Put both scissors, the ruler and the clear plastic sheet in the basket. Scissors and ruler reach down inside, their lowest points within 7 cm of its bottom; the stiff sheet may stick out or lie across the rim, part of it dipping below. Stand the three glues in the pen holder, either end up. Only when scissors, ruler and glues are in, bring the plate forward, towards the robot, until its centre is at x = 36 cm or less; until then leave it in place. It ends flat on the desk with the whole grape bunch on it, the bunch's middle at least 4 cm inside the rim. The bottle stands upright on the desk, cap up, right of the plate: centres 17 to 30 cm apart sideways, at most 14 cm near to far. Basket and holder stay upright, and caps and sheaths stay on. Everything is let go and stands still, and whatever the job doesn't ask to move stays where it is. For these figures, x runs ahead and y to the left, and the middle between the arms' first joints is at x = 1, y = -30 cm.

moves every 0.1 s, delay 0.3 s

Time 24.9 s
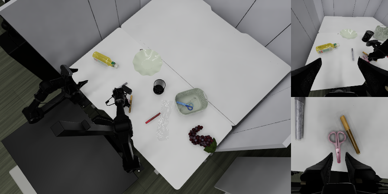C573 R463837339501600499584498446034 L406788374566552553564496424100

hold
R499507502500498500500
R497513505500496500500
R497522505500496500500
R498527505501497500500
R499523504
R500518502
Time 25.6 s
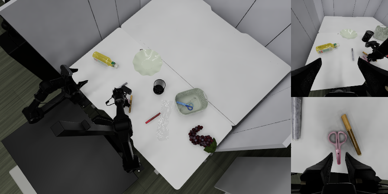C573 R462840339502600498585497448034 L406788374566552553564496424100

R500511499
R500506499
R500503498500499500472
R500503498500499500472
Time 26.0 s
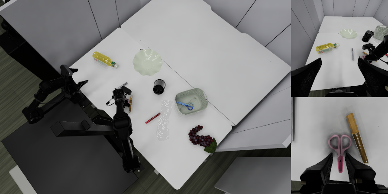C573 R462847340502600499586498449034 L406788374566552553564496424100

R501503498499500500486
R501503497499500500490
R501503497499500500490
R501503498499500500490
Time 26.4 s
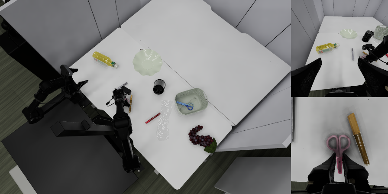C573 R462847341501600499586498449017 L406788374566552553564496424100

R501495498
R501488498
R501476498
R500464499
R500462500
R500467503
R500477503
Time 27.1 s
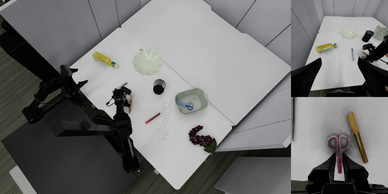C573 R462846340502600498586498450017 L406788374566552553564496424100

R500485503
R500488503
R500488503
R500488504
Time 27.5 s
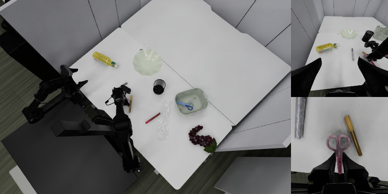C573 R462839340502600498586498450017 L406788374566552553564496424100

R500488504
R500491503
R500494501
R500498500
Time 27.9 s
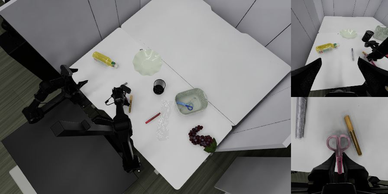C573 R462838340502600498587498450017 L406788374566552553564496424100

hold
hold
hold
R508497500500503500490
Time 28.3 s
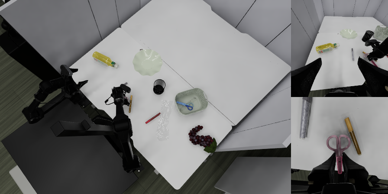C573 R462836340501600499587498450017 L406788374566552553564496424100

R516495499501505500490
R537488498501513500490
R556484495501520500490
R572480494503527500490
R579477493504530500490
R582477493505531500490
R582477494506531499490
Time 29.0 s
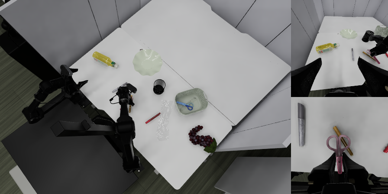C573 R470832341501600501581500441017 L406788374566552553564496424100

R582477494507530499490
R582477494507530499490
R583476496509529498490
R583476497509529497490
